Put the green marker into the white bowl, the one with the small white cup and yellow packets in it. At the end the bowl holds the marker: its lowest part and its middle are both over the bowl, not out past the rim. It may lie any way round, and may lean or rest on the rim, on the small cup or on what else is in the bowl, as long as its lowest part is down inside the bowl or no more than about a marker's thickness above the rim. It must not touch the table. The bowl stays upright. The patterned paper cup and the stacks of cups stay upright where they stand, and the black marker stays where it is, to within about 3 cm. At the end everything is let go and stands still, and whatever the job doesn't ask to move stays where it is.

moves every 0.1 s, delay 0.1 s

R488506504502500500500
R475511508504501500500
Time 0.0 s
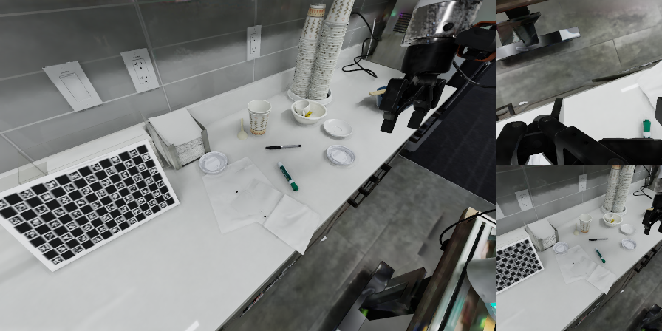C548 R583564329501593463407487466087e658469267

R463517512507501500500
R455521513508501499500
R453521514508502499500
R454521516508502499500
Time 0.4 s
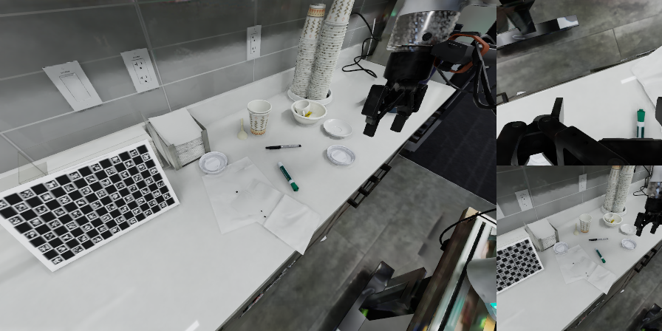C548 R573569331500595469407488465087e653469271

R455521518509502498500
R457521518509502498500
R456522518509502498500
R455523518509502499500
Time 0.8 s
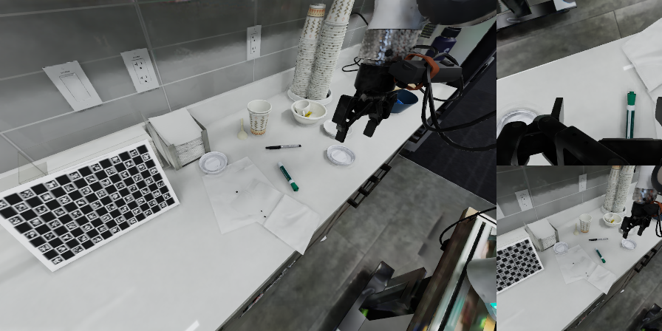C548 R561576335500597477407491465087e646470277

R456523517509502499500
R456524517509502499500
R456525517509502499500
R456525517508502499500
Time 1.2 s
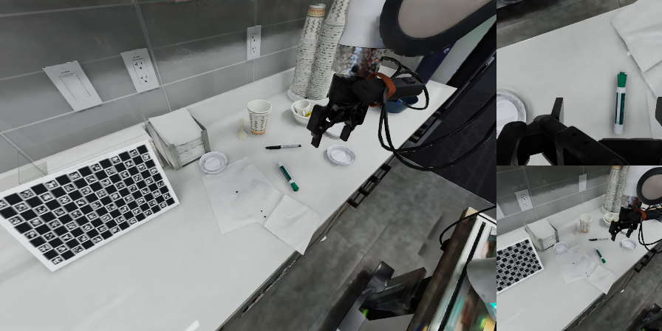C548 R549583339500599485406495465087e638472283

R458527516508502499500
R462527515508502499500
R467525513507502499500
R472522511506502500500
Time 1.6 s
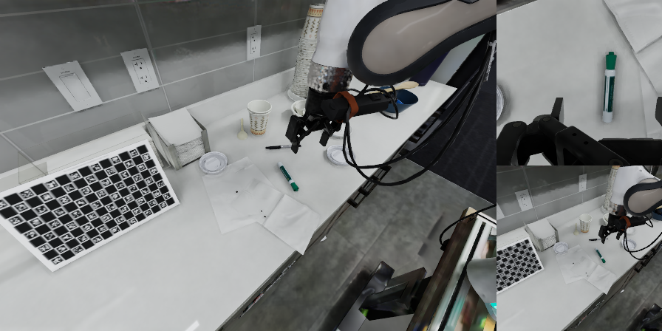C548 R539591343501600492406498466087e631476289

R478515509505502500500
R483513508505502500500
R487511507504501500500
R489511506504501500500
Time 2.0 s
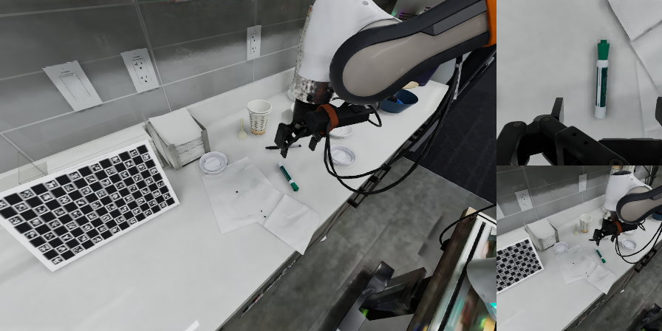C548 R534596344501600495406499466087e626478292

R491510505504501500500
R491510505504501500500
R492509504504502500500
R492509504503502500500
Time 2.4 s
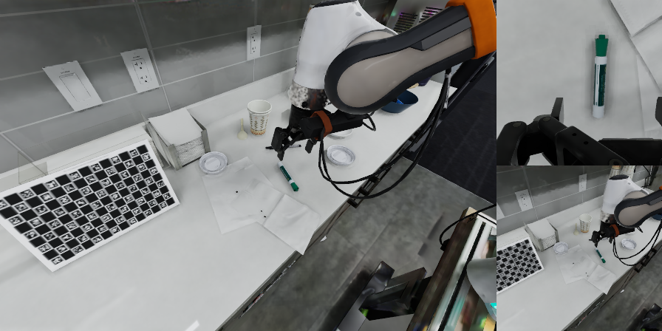C548 R533599345501600497406500466087e625479294

R493507504503501500500
R494505504
R495503504
R496501504
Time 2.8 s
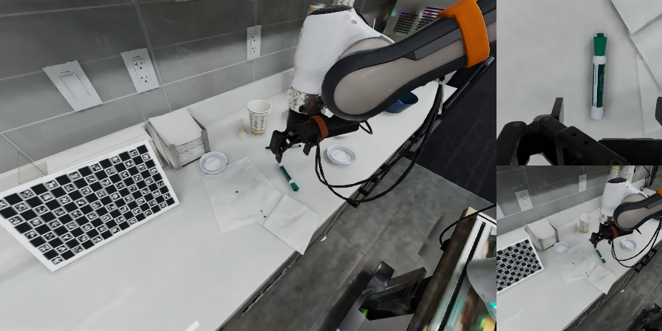C548 R532601345501600498406500467087e624480294

R496500504
R497500503
R498501503
R499501502
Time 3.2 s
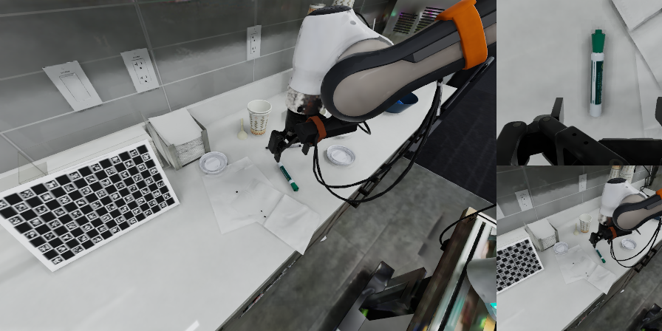C548 R531601345501600499406501467087e623480294

hold
hold
hold
hold
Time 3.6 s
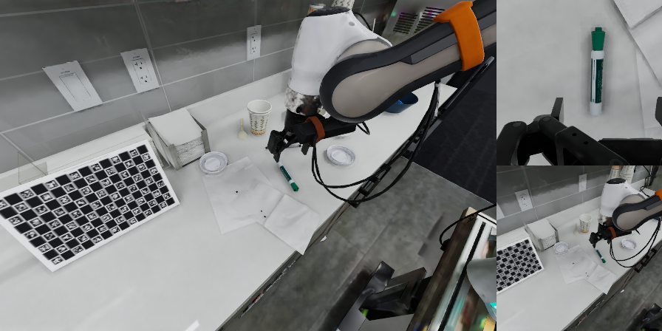C548 R531601346501600500405501467087e623481295

R502511498500500500460
R502524497500500500460
R503534497500500500461
R505538496500499500471
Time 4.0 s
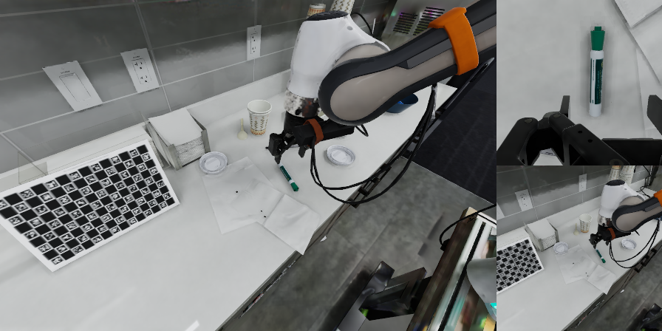C548 R530605346501600500405501467066e621482296

R506534496500499500480
R505527496500500500490
R505520496
R505515497
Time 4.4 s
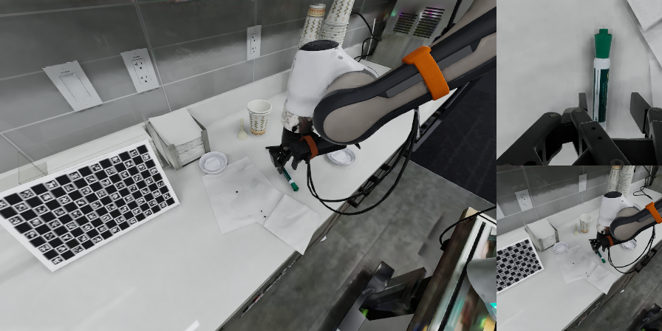C548 R531615346501600500406501467045e618485298

R505511497
R505510497
R505510497
R506510497
